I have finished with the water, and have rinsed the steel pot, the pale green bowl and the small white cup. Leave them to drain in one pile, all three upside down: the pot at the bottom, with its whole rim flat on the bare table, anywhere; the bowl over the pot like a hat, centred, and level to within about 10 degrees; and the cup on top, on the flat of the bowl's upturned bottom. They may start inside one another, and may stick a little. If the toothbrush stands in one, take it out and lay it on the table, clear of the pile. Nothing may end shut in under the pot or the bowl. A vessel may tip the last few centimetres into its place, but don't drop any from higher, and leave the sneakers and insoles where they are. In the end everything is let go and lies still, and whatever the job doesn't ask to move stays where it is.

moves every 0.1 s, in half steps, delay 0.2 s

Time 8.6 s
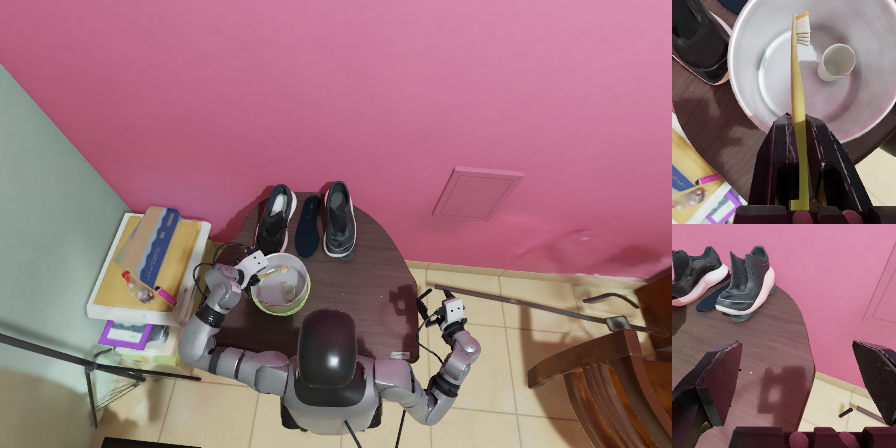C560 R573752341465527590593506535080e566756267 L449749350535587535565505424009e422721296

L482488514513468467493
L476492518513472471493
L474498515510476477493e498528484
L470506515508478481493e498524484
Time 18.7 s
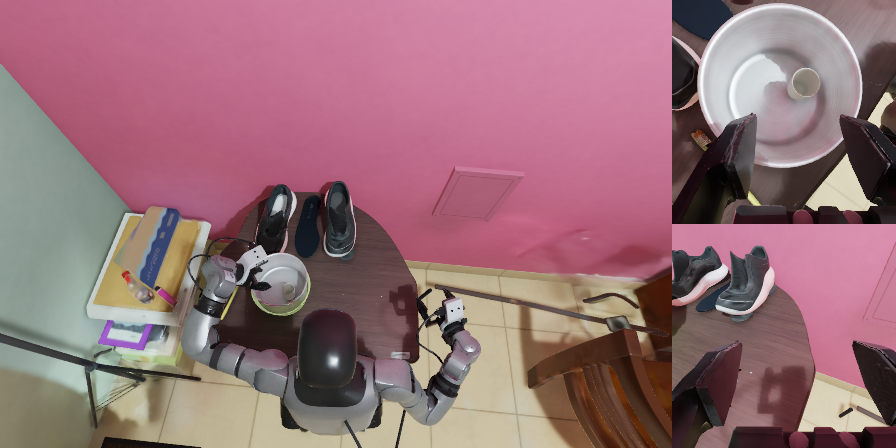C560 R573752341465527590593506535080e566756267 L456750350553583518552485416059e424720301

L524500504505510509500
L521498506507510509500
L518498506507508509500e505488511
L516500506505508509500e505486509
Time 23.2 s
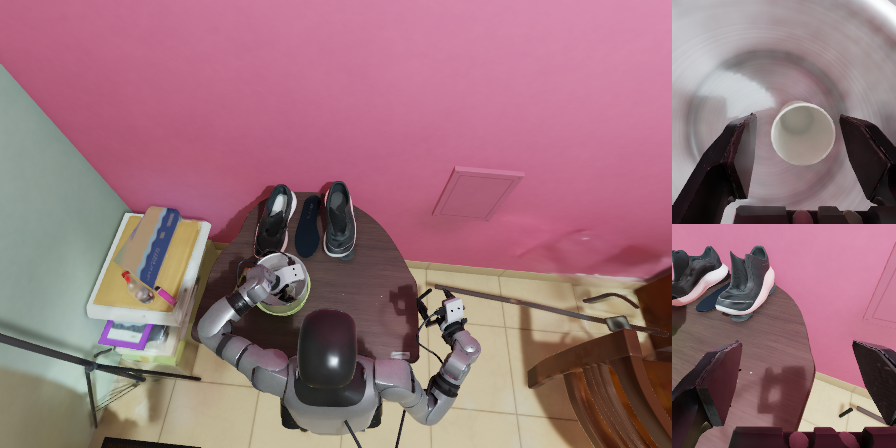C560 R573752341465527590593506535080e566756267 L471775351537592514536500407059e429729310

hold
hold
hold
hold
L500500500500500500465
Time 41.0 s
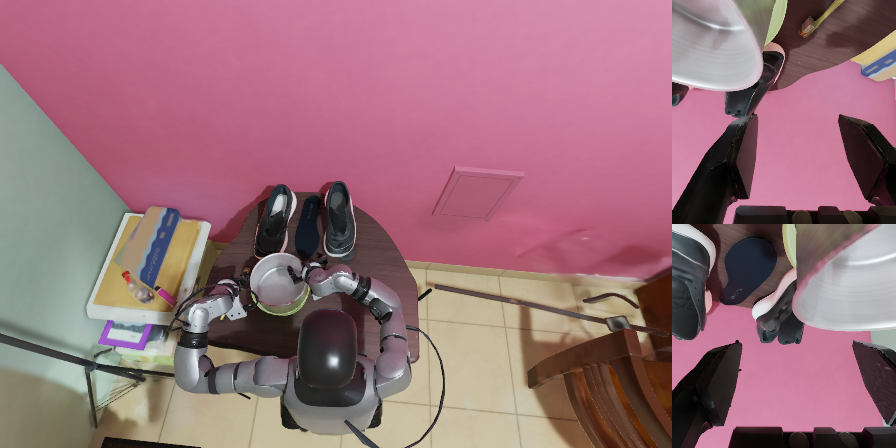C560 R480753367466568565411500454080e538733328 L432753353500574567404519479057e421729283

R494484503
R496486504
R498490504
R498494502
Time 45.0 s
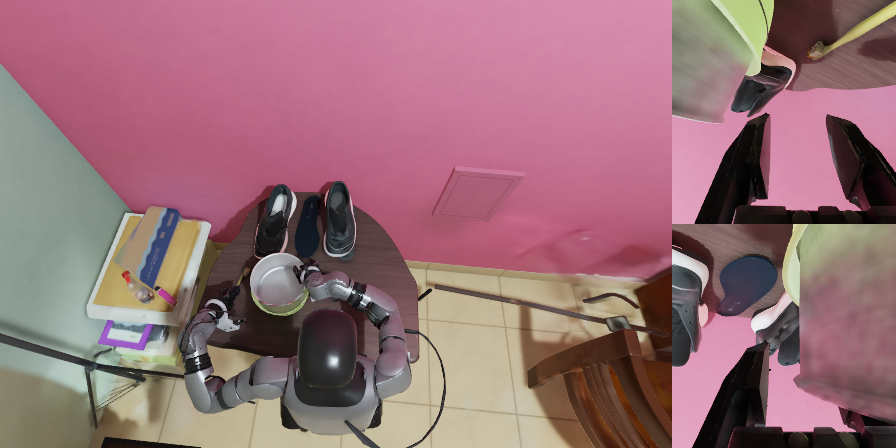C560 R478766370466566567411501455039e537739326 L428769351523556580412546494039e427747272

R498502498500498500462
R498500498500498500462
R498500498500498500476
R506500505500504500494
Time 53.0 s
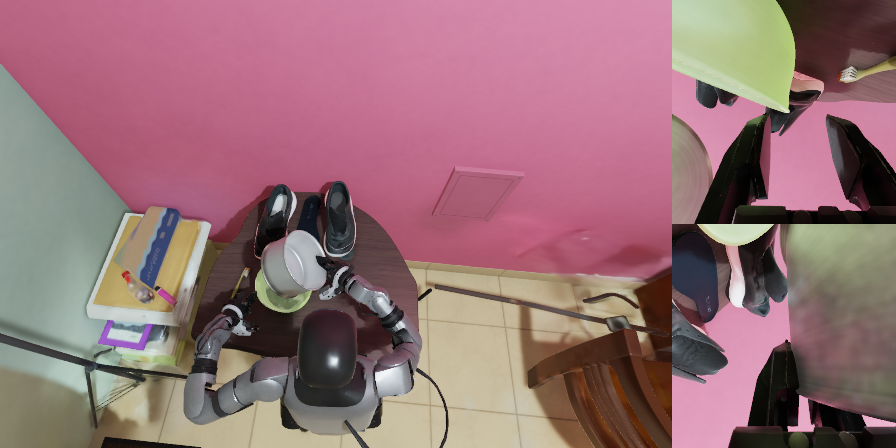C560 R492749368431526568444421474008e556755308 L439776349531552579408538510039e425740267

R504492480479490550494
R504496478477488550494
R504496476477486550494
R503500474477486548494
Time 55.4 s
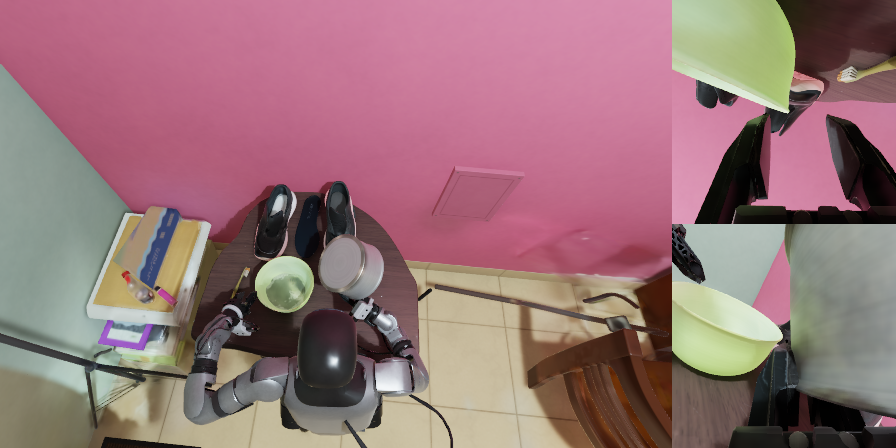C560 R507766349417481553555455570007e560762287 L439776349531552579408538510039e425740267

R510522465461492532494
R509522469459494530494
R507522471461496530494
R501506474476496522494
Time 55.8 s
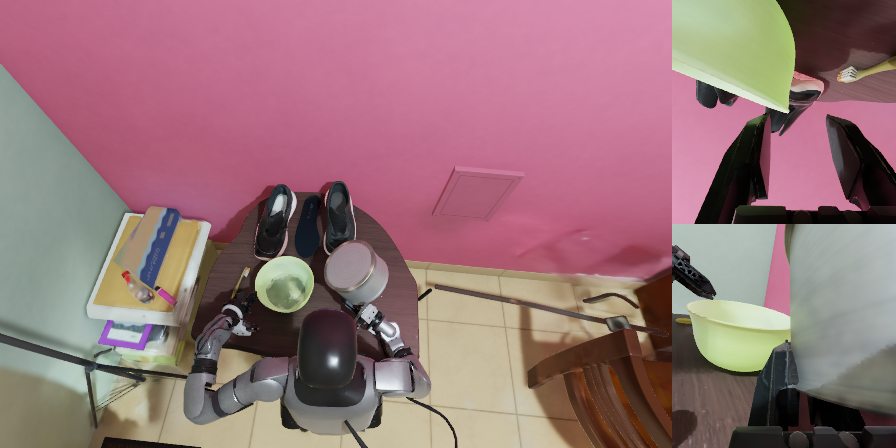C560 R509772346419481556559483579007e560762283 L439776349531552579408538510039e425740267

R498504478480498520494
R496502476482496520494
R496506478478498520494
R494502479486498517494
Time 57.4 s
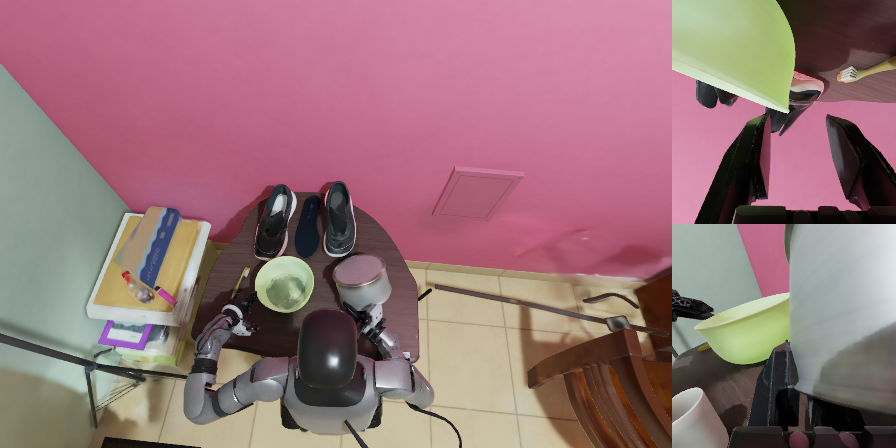C560 R512779343426487566561530574007e561761277 L439776349531552579408538510039e425740267

R498498496
hold
hold
hold
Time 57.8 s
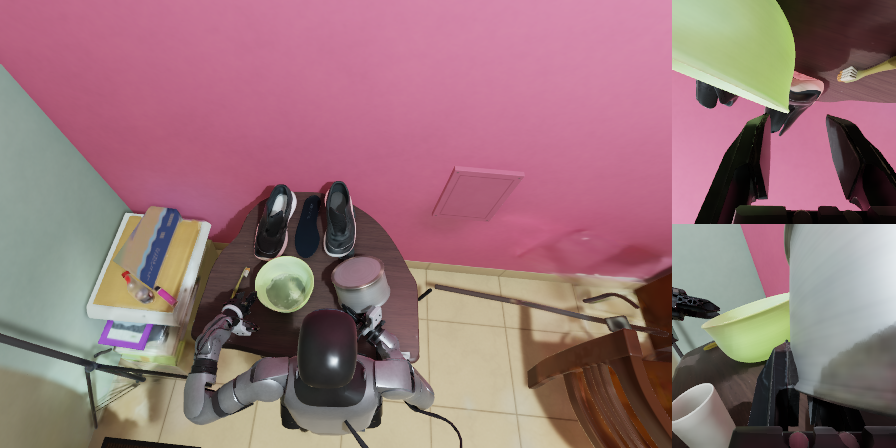C560 R511779341425486565559530575007e562761277 L439776349531552579408538510039e425740267

hold
R504516496493500485514
R509532493485498472513
R513550487476498459510
R512564485470498457500
R514564485472500457500
R516564486472500455500
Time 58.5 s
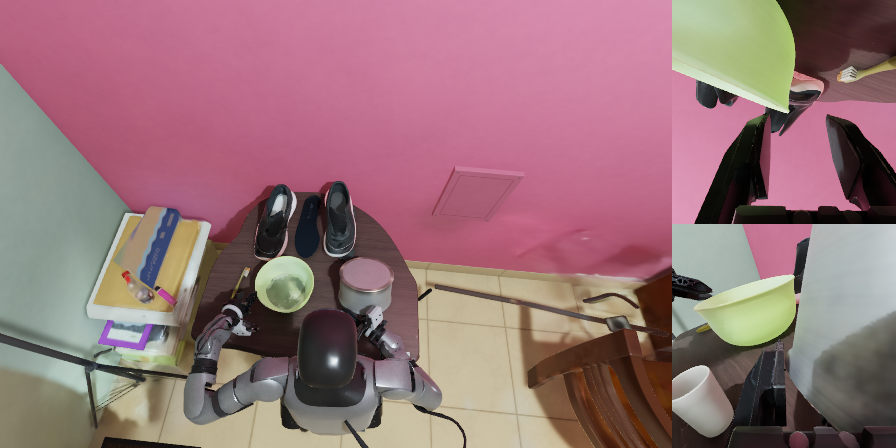C560 R513782340424501565563526573019e566758276 L439776349531552579408538510039e425740267

R520564484472500455500
R520562484474500457500
R528544479483502470500
R539528472490502483500
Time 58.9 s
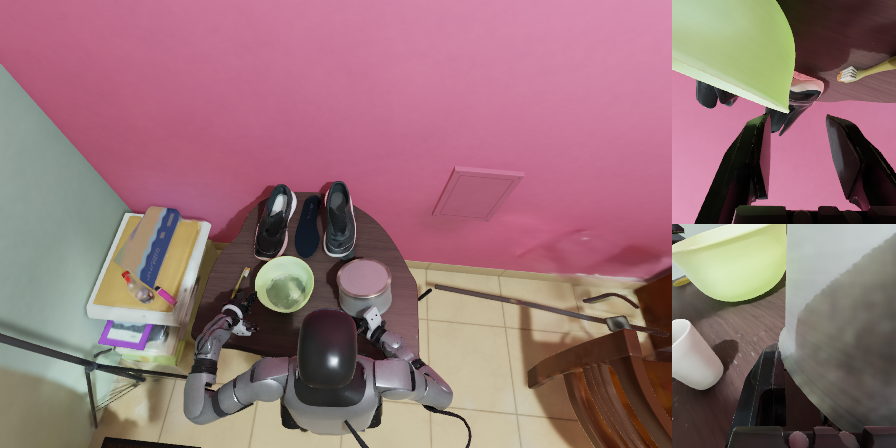C560 R515791337426527562567520571019e571753276 L439776349531552579408538510039e425740267

R545516468495502491500
R547506473
R549502477
R551506475501504494500
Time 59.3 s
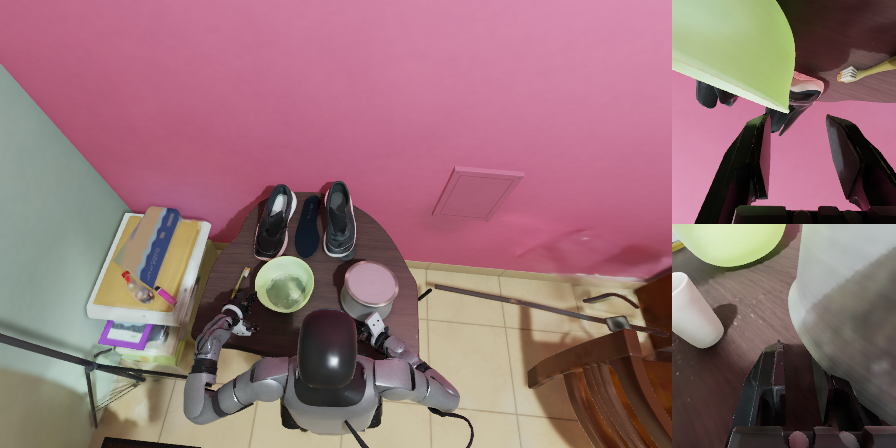C560 R520795332428537559568519570019e574750274 L439776349531552579408538510039e425740267

R544472480501504494500
R538442484499504494500
R523420490497490488500
R508414497496480479500
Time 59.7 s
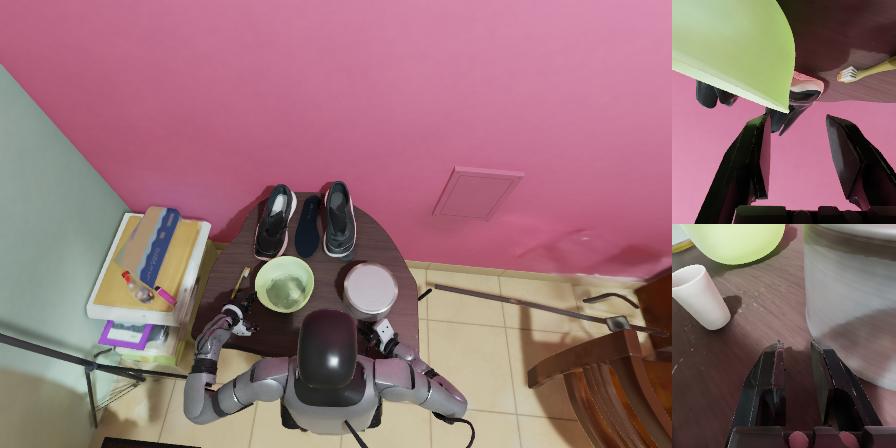C560 R526791327429536560568517571019e577743270 L439776349531552579408538510039e425740267

R500434502495472471500
R494452501493470471500
R493470507493468469500
R493480507493468467500
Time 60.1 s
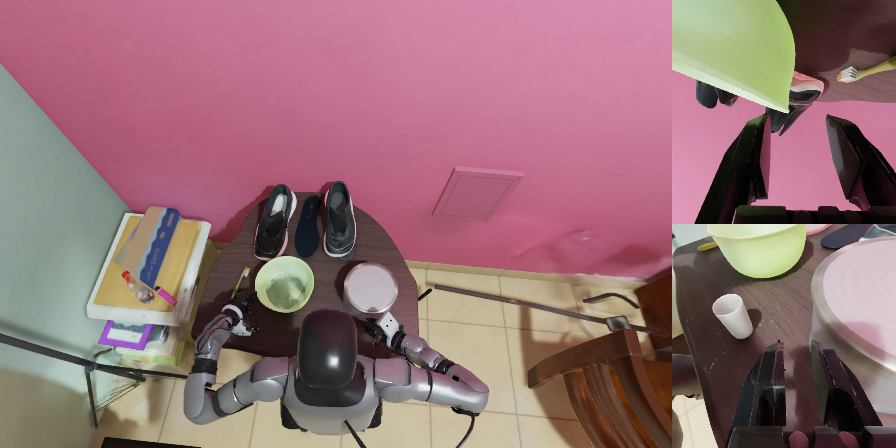C560 R527776326425544549559511580019e584727275 L439776349531552579408538510039e425740267

R493490509493468467500
R493498509492470465500
R497504512492470463500
R497508510490472463500
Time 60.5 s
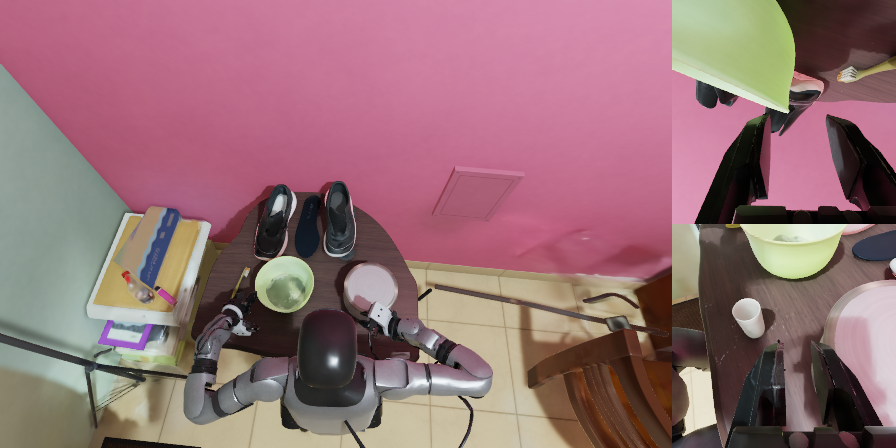C560 R522769328422555531539503592019e585720283 L439776349531552579408538510039e425740267

R501508508490472463500
R505504511490474463500
R509498511490474461500
R511492515492476461500
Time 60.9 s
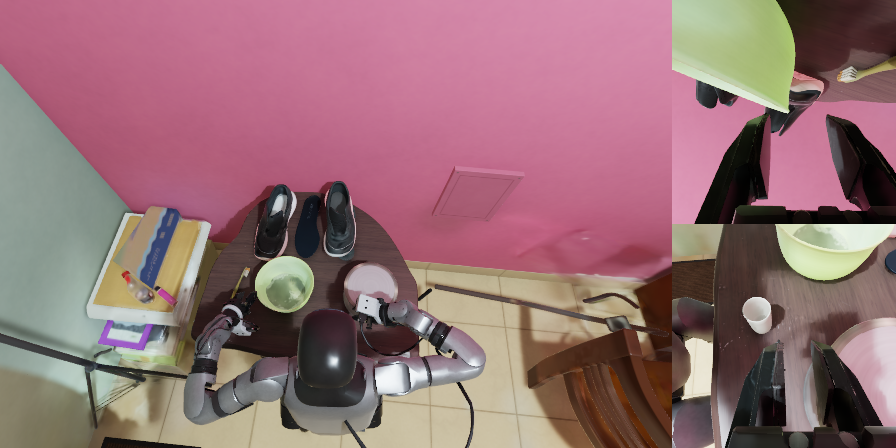C560 R517765329427567513516499599019e583723294 L439776349531552579408538510039e425740267

R518500518493490471500
R522508516496504483500
R522508518499512492500
R516502522502512496500
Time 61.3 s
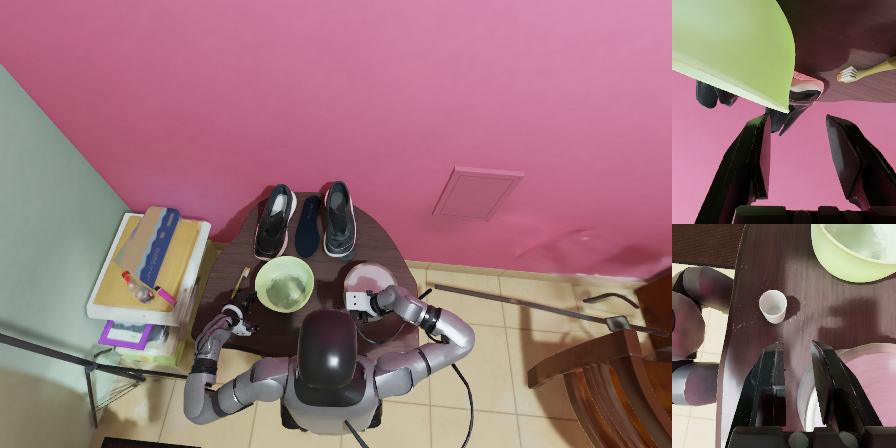C560 R515763328437578497497501600019e579723304 L439776349531552579408538510039e425740267

R516500524502512496500
R516500524502512496500
R512498521504510496500
R507498513502506496500
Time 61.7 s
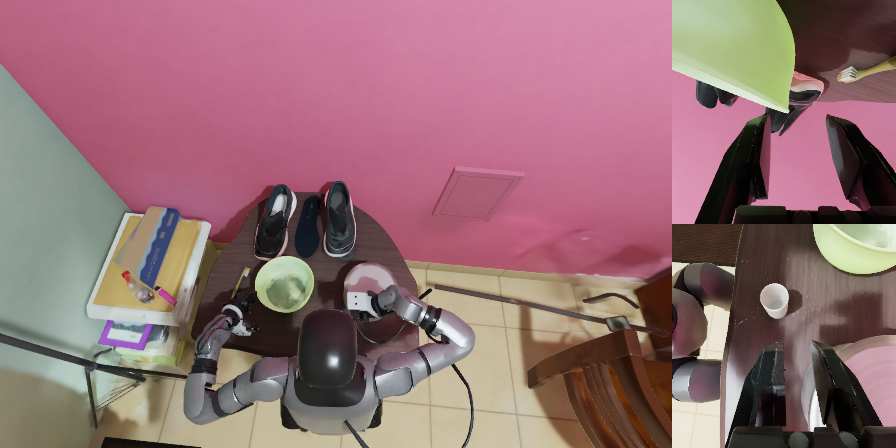C560 R516764328438579497499503600019e580723304 L439776349531552579408538510039e425740267

R503498506
hold
hold
hold
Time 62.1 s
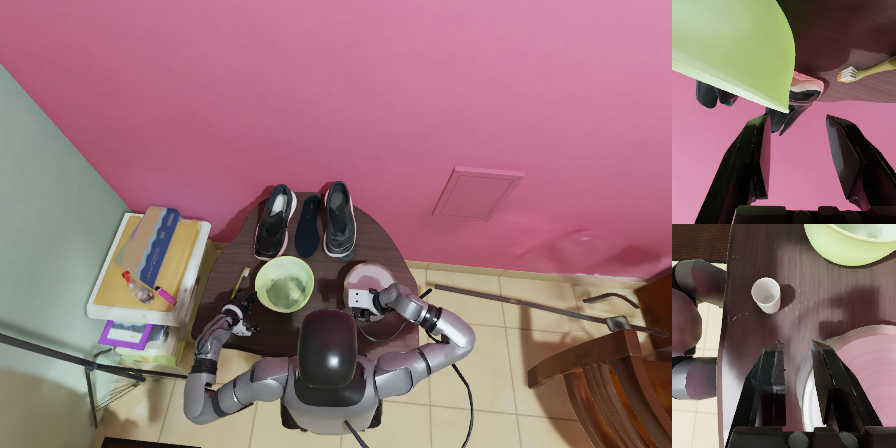C560 R518764330440580499501502600019e580723304 L439776349531552579408538510039e425741267

L507490511500492504500
L514482524499484508500
L523482527499480506500
L522492522497482506500
L518500516497482506500
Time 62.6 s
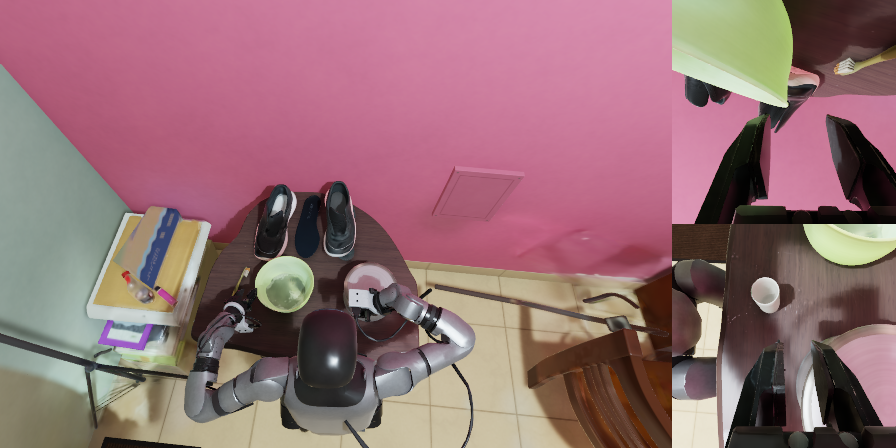C560 R518764330440580499502502600019e579723304 L440774353521553582406534503039e425742269

L517502514498486504500
L515506512500488502500
L511510511500492502500
L509512509500494502500
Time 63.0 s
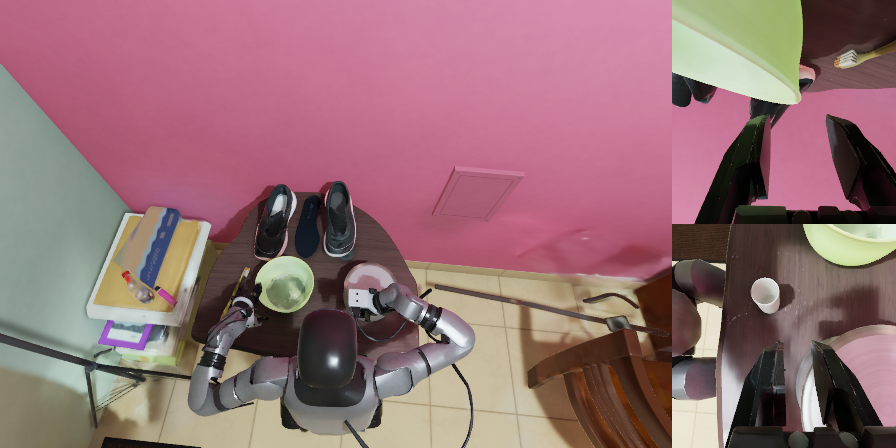C560 R518764330440580499502502600019e579723304 L442774356512555583405530494039e426744272

L507510509500494504500
L505510509500494504500
L505508509500494502500
L505506507
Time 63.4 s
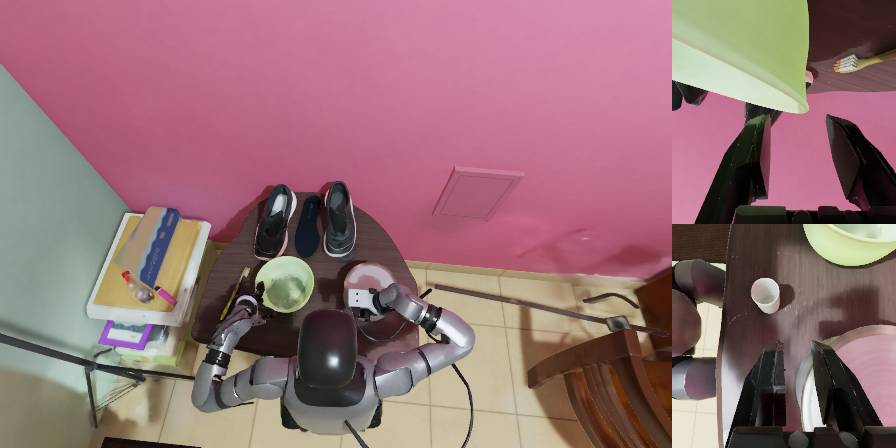C560 R518764330440580499502502600019e579723304 L443776357508556583405529489039e427747274

L503506506
L503506506e497496506
L503506506e495494506
L503506506
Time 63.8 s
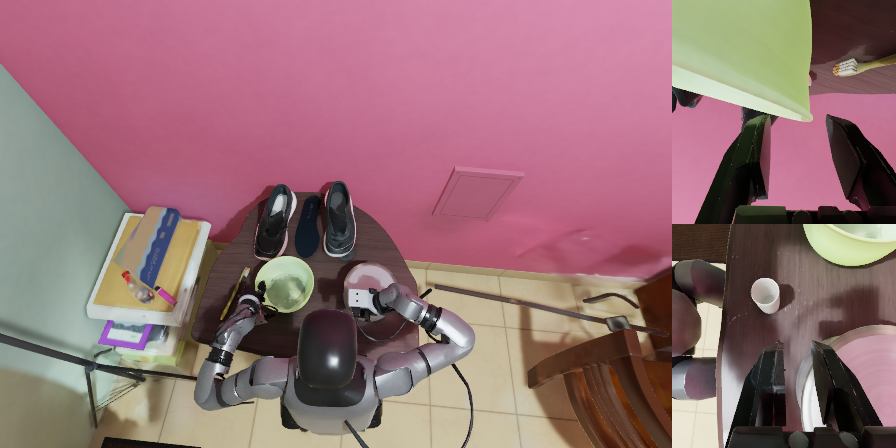C560 R518764330440580499502502600019e579723304 L443777358505556583405529487039e427748275

L503506506502500500500
L503506506
L503506506
L503506506
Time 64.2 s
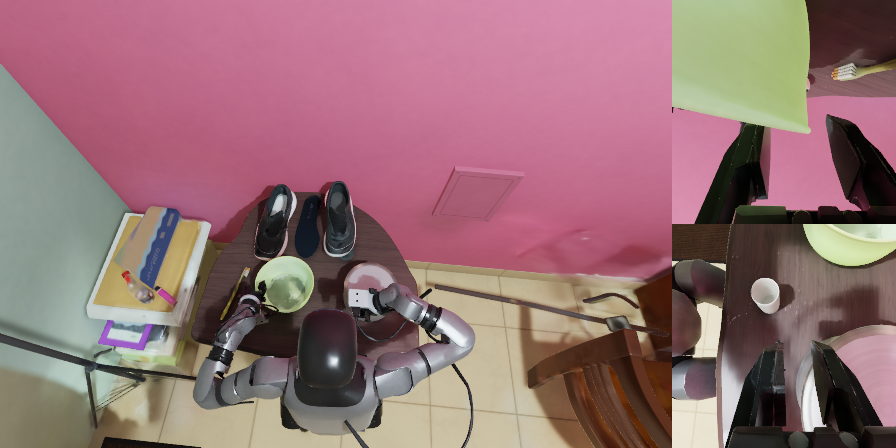C560 R518764330440580499502502600019e579723304 L443779359505556583405528486039e427747276

L505506507
L505504507
L504500504e495492506
L504498504e493490505
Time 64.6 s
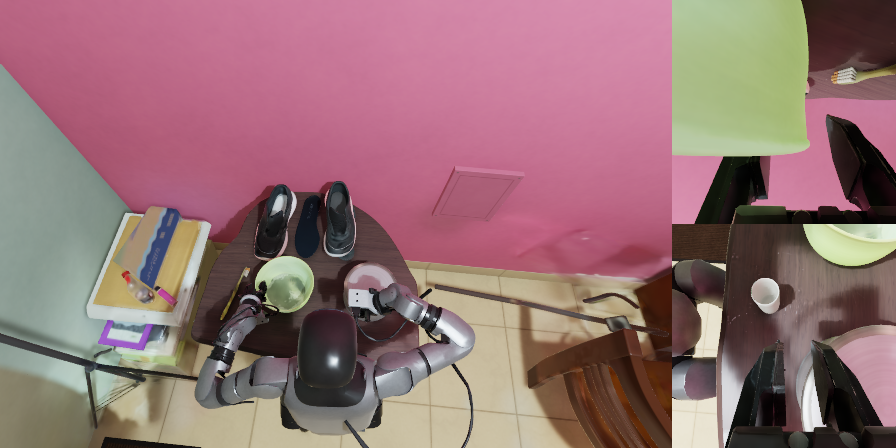C560 R518764330440580499502502600019e579723304 L443781359505556583405528486039e427748276

L504496502
L506500501
L504498502
L504498502
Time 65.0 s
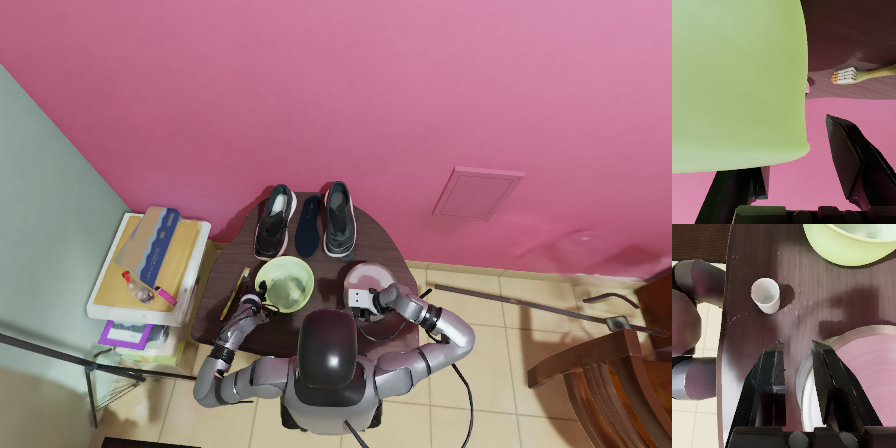C560 R518764330440580499502502600019e579723304 L443781359504556583405527487039e427747277

L504498502
hold
hold
L500498500500500500462
L500498500500498500462
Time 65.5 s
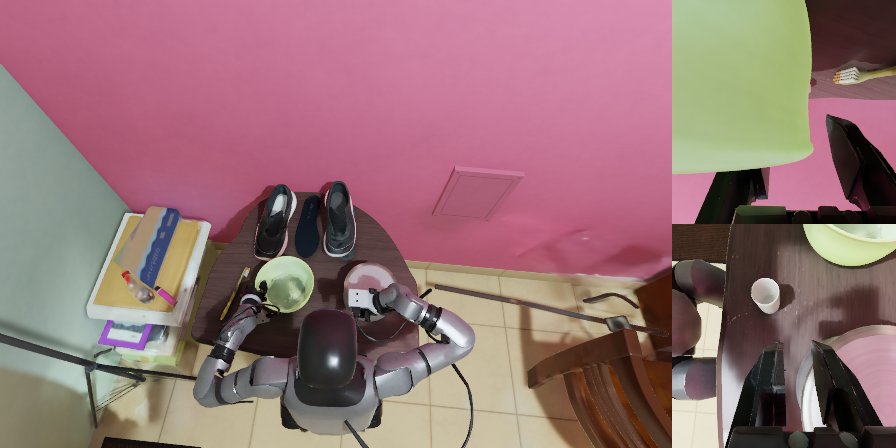C560 R518764330440580499502502600019e579723304 L444781360505556583405528487039e427747277

L500498500500498502476
L502498500500500500495
L502500500500500500495
L500500500500500500495
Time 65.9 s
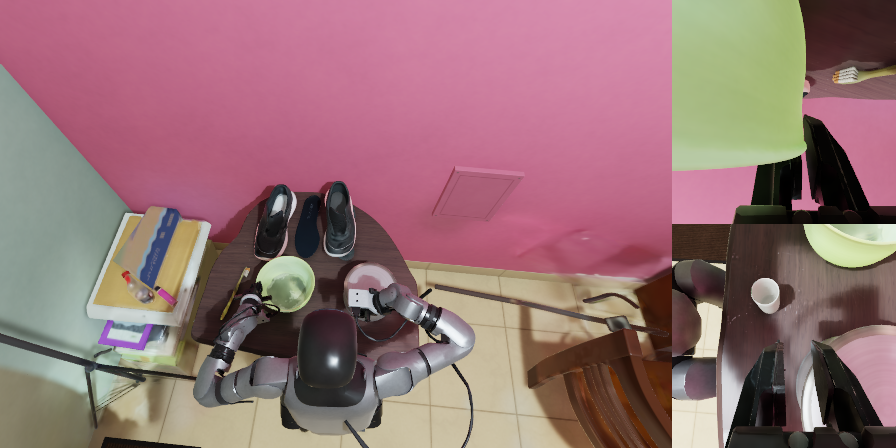C560 R518764330440580499502502600019e579723304 L444780360504556583405527486006e427747277

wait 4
L504478500508496485495
L508456499513492469495
L512450501518490458495
L510456505523490454495
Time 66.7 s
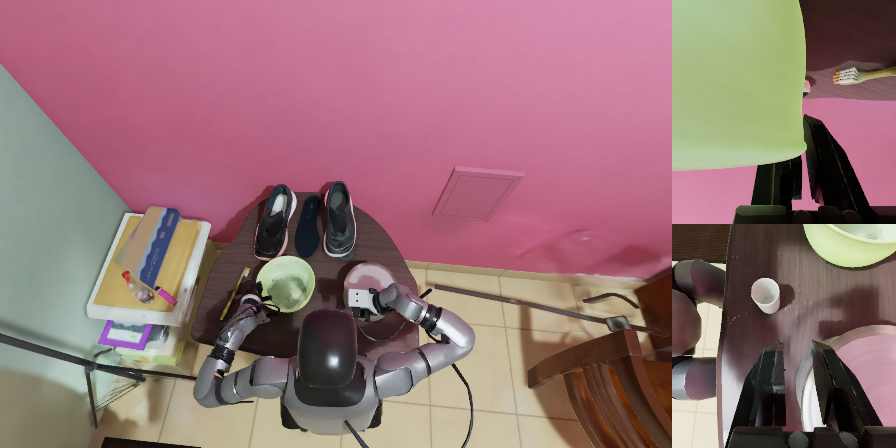C560 R518764330440580499502502600019e579723304 L444780359505555583406531485006e427748276

L508468503521490454495
L506472503519490454495
L508474503517492453495
L508478501513494453495
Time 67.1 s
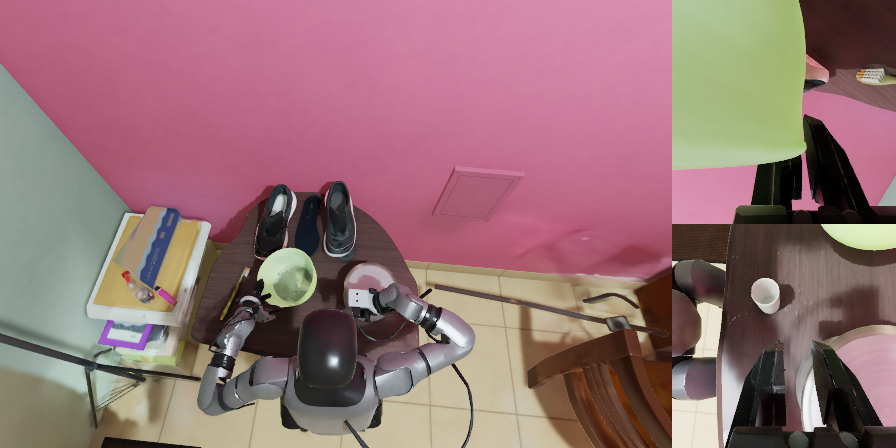C560 R518764330440580499502502600019e579723304 L447773359513543589419557485006e430750272

L508482499513496453495
L508482497513496451495
L511484495509496451495
L513484495507500450495
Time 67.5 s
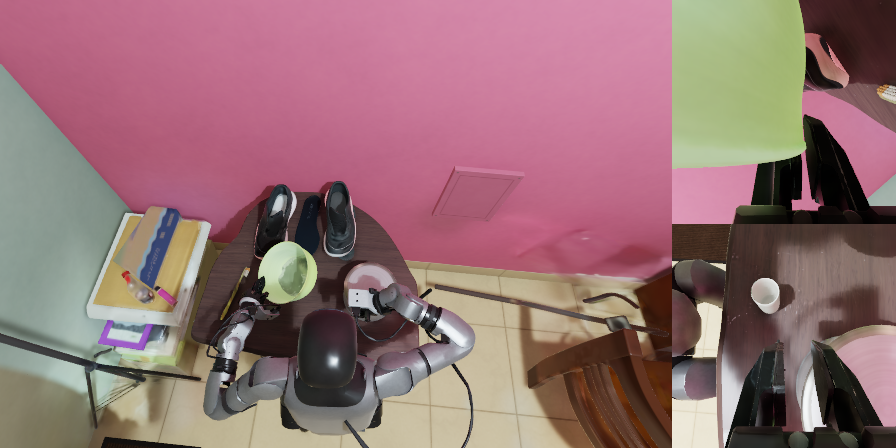C560 R518764330440580499502502600019e579723304 L449769360520531593438578488006e432753269

L515486495507502450495
L517488494507502448495
L519490492505504448495
L519490492503506448495
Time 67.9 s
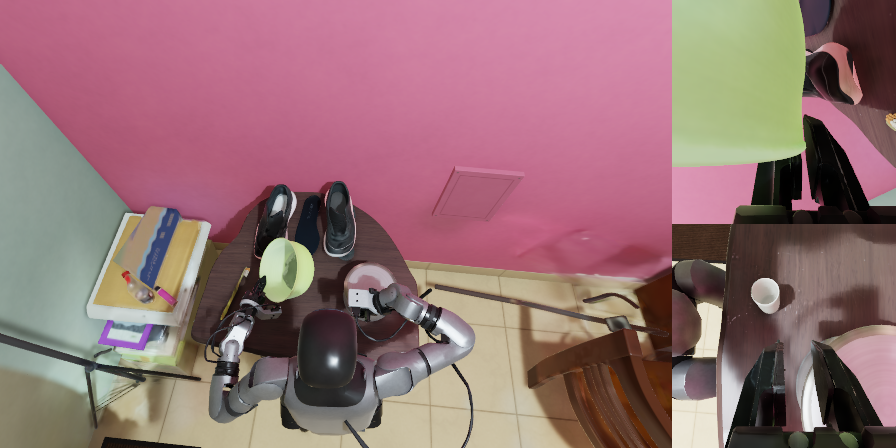C560 R518764330440580499502502600019e579723304 L451766359527519594463593491006e435756268

L519490490501508450495
L521490490499508448495
L523490490499508448495
L523492490497508447495
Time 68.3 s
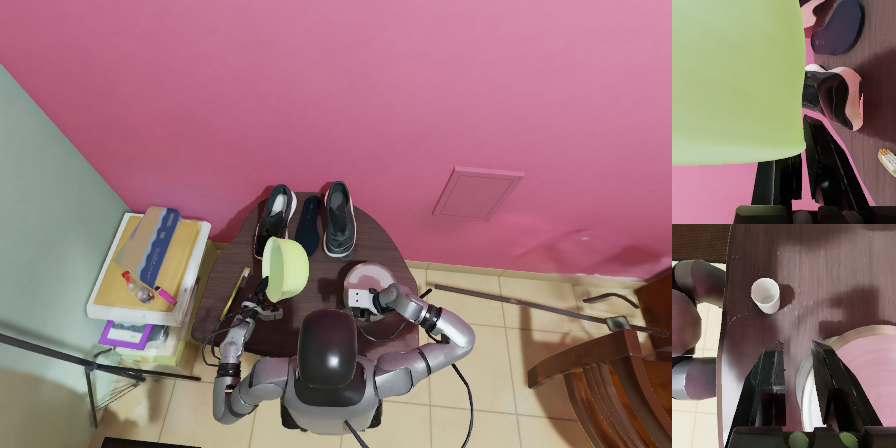C560 R518764330440580499502502600019e579723304 L454764358533509594491599494006e437757267

L527494489497512447495
L529492487495514447495
L529494487495514449495
L528492485493514449495
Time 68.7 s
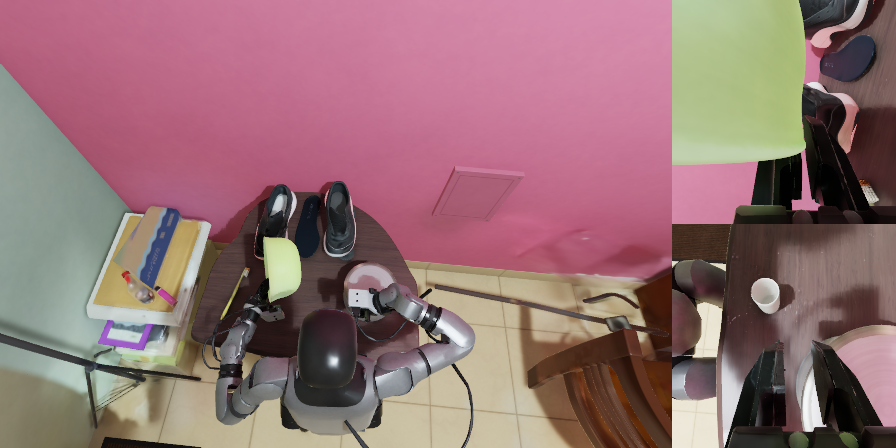C560 R518764330440580499502502600019e579723304 L457763357538500593519598492006e438758267

L530496485491514449495
L530496483489516449495
L532498483487518448495
L532498483487518450495
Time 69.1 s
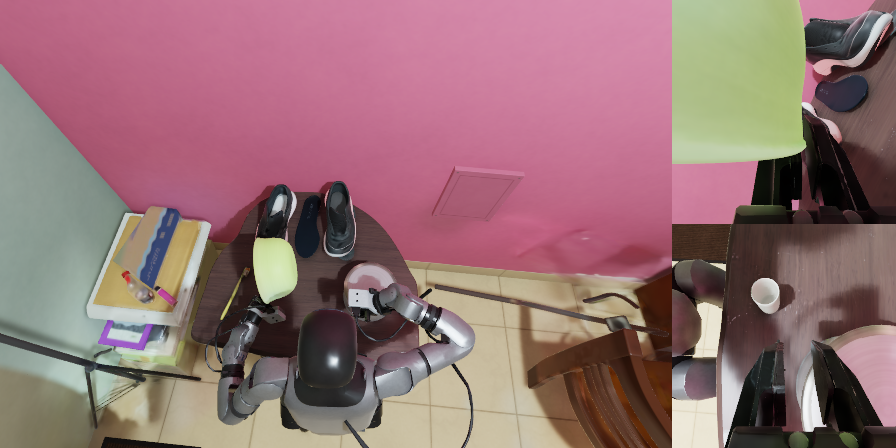C560 R518764330440580499502502600019e579723304 L461762355543493590545588486006e439759267

L532498481487518450495
L532500479485518452495
L532502477483518452495
L532502477481518454495
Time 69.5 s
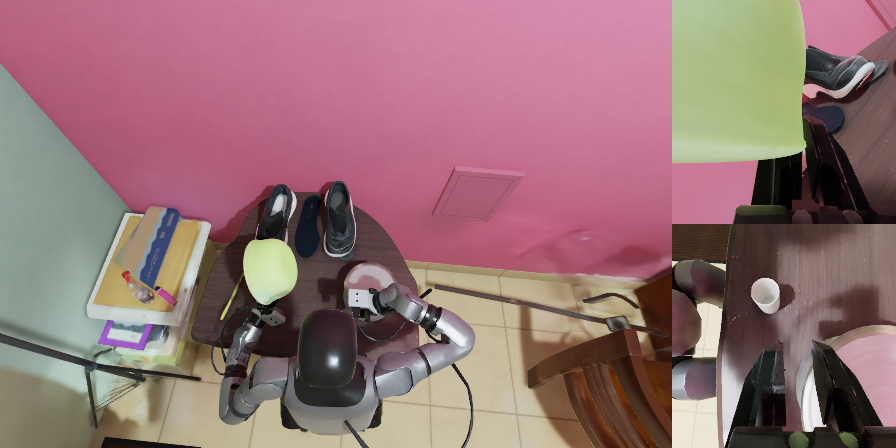C560 R518764330440580499502502600019e579723304 L465762353548488587565571474006e440760267

L532504477479518454495
L533506475479520454495
L533506475476520455495
L531508473474520457495
